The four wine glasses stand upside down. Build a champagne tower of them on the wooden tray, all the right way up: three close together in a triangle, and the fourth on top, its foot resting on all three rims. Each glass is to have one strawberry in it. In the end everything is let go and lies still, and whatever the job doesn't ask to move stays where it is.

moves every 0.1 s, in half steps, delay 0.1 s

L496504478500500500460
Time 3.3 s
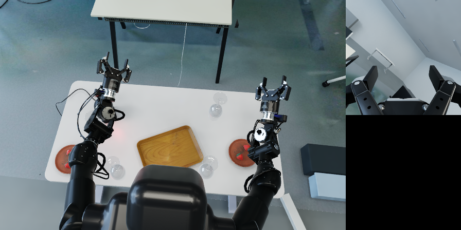C563 R616728412521463591560431458088e587734297 L446730438515462591419443490087e419737318

L490508459500502500460
L482518441500502500467
L476522436500500500486
L479522432500502500495
L479520434
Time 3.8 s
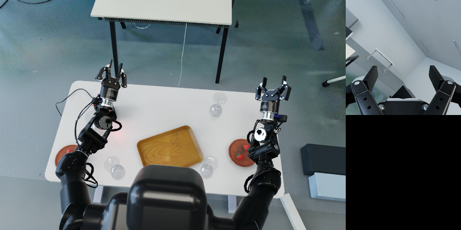C563 R616728412521463591560431458088e588734296 L444732426517461591418444491044e408742310

R495516486487498493474 L479520434
R487532475477496488474 L481520434e464528437
R490542463470494483482 L481520432498502500500e469530435
R494546460468492481500 L481526432
R492544459470492479500e548486437 L483528433496502498500
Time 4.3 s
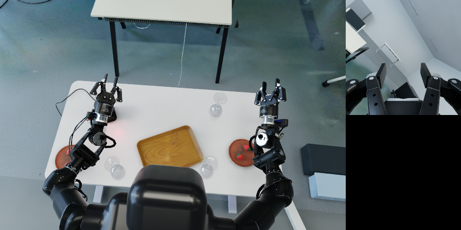C563 R612734408515478596554421473062e597733286 L441735409518461590418444492043e398747296

R494542458470492479500e541482444 L483524433
R492542461470490481500 L485522433498502498500e481518432
R492538465474490478500 L485522433496502498500e487520427
R498520478482494439500 L487528431493502495500
R503506492491496404500 L491528433494502497500
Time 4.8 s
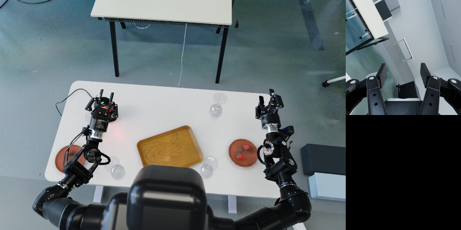C563 R609745399504501600534406499062e606727275 L437739393518462591416446494043e392750280

R504490500498496394500 L489524433494502497500
R502488502498496394500 L489522433494502497500e496506422
R499504488493494432500 L489524433492502497500e504510417
R493520473487492469500 L491530431489502495500
R492540459480490478500 L495530430489504495500
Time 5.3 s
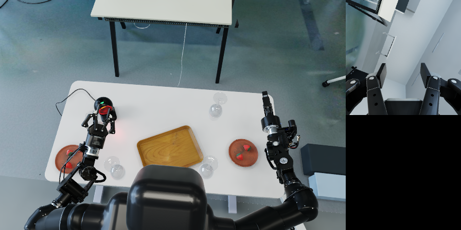C563 R608747397501505600458409505062e609720275 L435744376519466592414449499043e389750263

R493546452478488476500 L493526432491502495500
R491548451478486476500 L493526432489502495500e510490421
R491546451478486476500 L493526432489502495500e518490416
R491546451477486474500 L493530432487500491500
R491546453477484474500 L497530434485502491500
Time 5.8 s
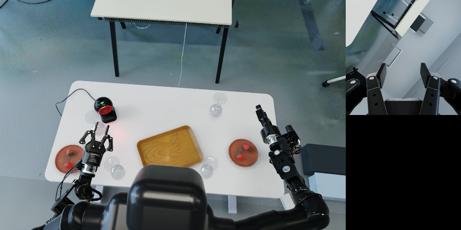C563 R604760385492526596439423516062e612713269 L434750359520473594412453505043e390746246

R490544455479484474500 L497528434487502493500
R491542455479486474500 L495528432487502493500e519468430
R489542453479484474500 L497530432485502493500e527468427
R490542455479484474500 L497530434485498491500
R490544455480484476500 L499532434485498491500
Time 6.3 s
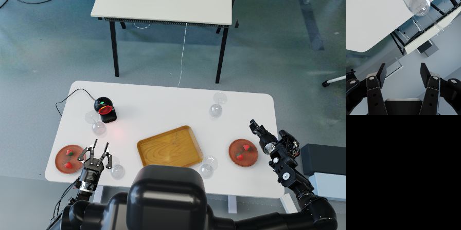C563 R601773373487547587420444519062e613708265 L434756342520482596409460512043e392738230

R488542455480482476500 L501532434485498489500
R490542455479482474500 L502536436485498489500
R488542455482484476500 L502536438487498487500e539472450
R486544455480484476500 L502540440487494487500e551480449
R485544453478484476500 L500544442489490487500
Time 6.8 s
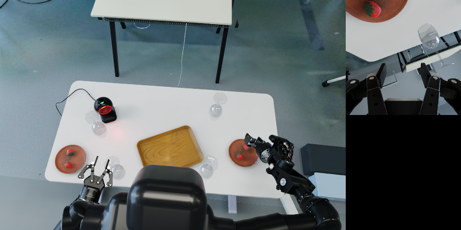C563 R597787360488567573406469513062e613705264 L435764325517491598405472514043e400730218

R486542455478482476500 L509548445490488483500
R485544453478482476500 L511552451492486481500
R486544455478482478500 L517556468498480478500
R482544456478482482500 L519560486504476478500
R487526475487488489500 L514536499505484485500
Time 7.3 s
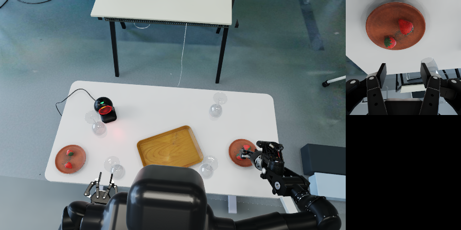C563 R595797348493582558401490503062e613705265 L439775315505493600401487504043e412732212

R486524483489490493500 L513530505505486487500
R490528483489490491500 L513532505507486487500
R490532483487490493500 L517536504505486487500
R493522489491494495500 L513524505505490491500
R496518498 L509520505503494494500
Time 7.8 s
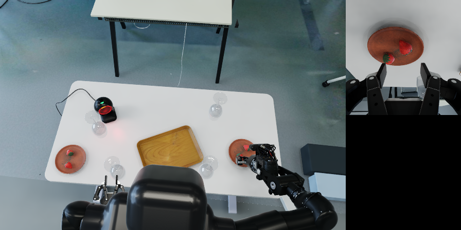C563 R593804343495588548400497495062e612707268 L442784315492489599400497491043e424743214

R496518502 L503518506
R498518502498498500500 L500516504
R498516502 L500514504
R498516502 L500514504
R496518502 L500512504502498498500
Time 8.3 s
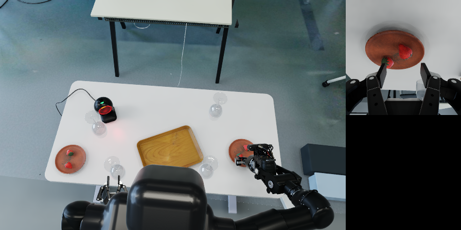C563 R593808344495588547400498494062e612709270 L443788316490489599401500490043e427747216

R496516502 L500512504
R498510500 L500506504
R500504500
hold
hold
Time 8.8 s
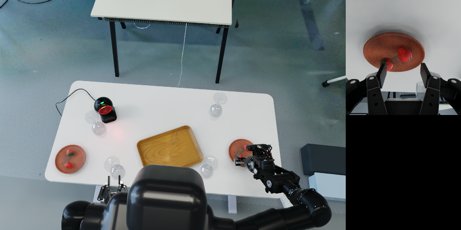C563 R593810344495588547400498494062e611711272 L443790317489488599401501489043e428749218

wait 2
R497522508 L498512520
R498540518498498498500 L496524541
R494546521 L497520551
R492540521 L499510550
R494536517 L501502546
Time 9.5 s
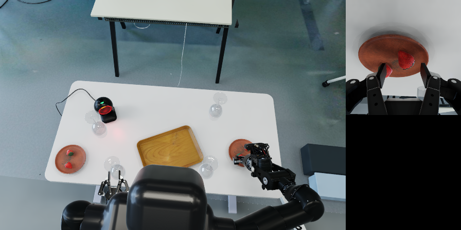C563 R593817348496589546400499493062e609716276 L442793324488488599401501488043e427753223

R495532515 L500500544
R497518508500500500460 L501498526502500500460
R496508502500500500460 L501498510502500500460
R500502500500500500470 L502502500500500500471
R502500500500500500488 L500500500500500500490
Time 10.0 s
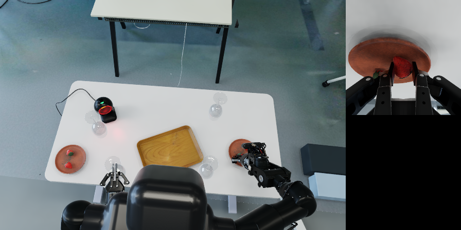C563 R592822350495589546400499493032e607720279 L442793331488488599401501488010e426757227

R500500500500500500489 L500500500500500500491
R500500500500500500489 L500500500500500500491
hold
R500480498 L500482500
R500458496 L500464500
R504444500 L502456498
R506442499 L502456496
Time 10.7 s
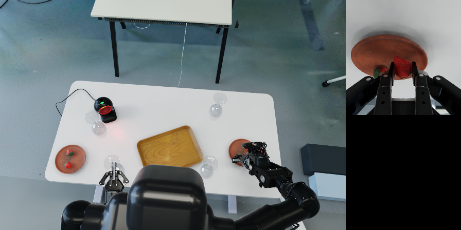C563 R591816349495589545400498493031e608717277 L442788331488487598401501488010e425755225

R504462502 L502474496
R502482504 L502492498
R502496502 Le490498501
Le490500501
hold
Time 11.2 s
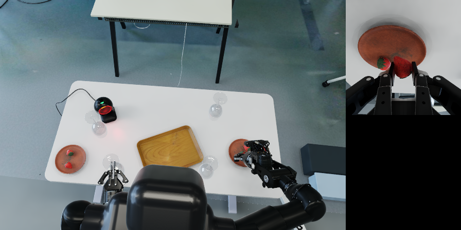C563 R592812349495589546400499493031e610713275 L442785331488488598401501488010e424753223

hold
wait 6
L511492513493508511491
L525484526488518521491
L529476529488524525491
L529478529488524525491
